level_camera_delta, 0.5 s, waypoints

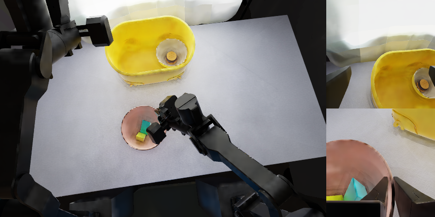R -17 680 177, -64 63 44, 68 20 71, 4. L -197 454 345, 17 60 78, 98 -21 -5, 85. Camera 757, 0 96 27, 100 0 0

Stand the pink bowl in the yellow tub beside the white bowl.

R496345541501506501496 L500500500500500500501
